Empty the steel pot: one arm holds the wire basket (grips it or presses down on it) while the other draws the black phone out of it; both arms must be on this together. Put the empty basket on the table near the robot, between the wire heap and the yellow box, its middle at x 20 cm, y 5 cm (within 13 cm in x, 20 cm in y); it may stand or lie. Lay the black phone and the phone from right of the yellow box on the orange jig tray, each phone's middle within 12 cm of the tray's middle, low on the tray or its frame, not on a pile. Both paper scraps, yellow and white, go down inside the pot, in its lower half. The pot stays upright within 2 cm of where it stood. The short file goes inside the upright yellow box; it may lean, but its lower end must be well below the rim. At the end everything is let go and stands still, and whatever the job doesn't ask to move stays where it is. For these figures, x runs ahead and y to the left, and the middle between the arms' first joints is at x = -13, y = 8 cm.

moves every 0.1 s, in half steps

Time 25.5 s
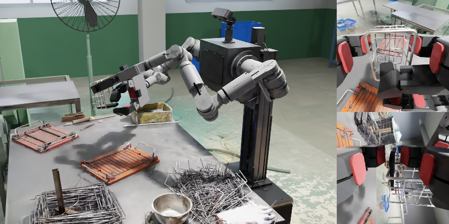C520 R432645674458508409477403502019e490654840 L413625687418546535542505591064e536622610

R498500499500500500473
R498500495
R496500492
R495498490
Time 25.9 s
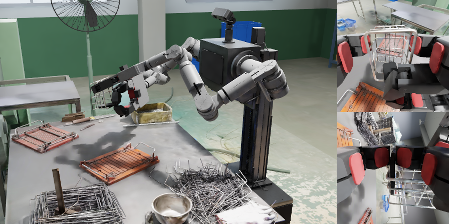C520 R431645673458508410477403502002e489654839 L413625687418546535542505591064e536622610

R496498488
R496496488
R495494490
R505492498
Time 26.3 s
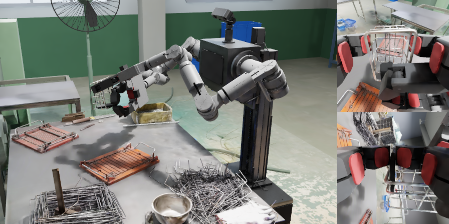C520 R430645671458508410476403502002e489655836 L413625687418546535542505591064e536622610

R514492503
R534488493
R548488486
R560486475
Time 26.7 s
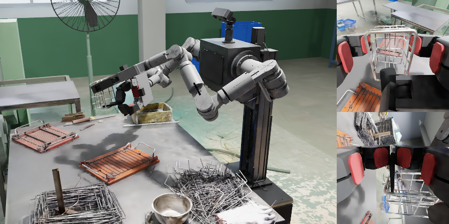C520 R438642669458508409476403502002e492659833 L413625687418545535542505591064e536622610

R566488471
R563490474
R554492480
R529496490e504504489
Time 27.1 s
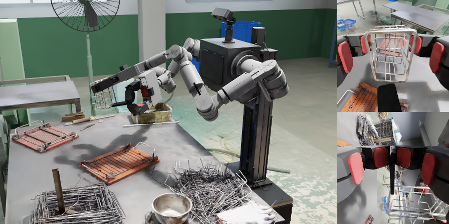C520 R449640664458508409477403502002e499665825 L413625687418545535542505591064e536622610

R507498498e493496502
hold
hold
hold
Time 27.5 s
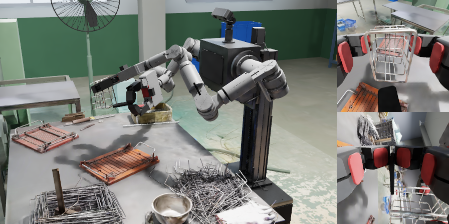C520 R450641664458508409476403502002e497663826 L413625687418545535542505591064e535622610

Re510506497
Re512508496
Re512508496
R503504503501500503499 L495496490498500495490
R505512508503500503499 L489492477496500492490
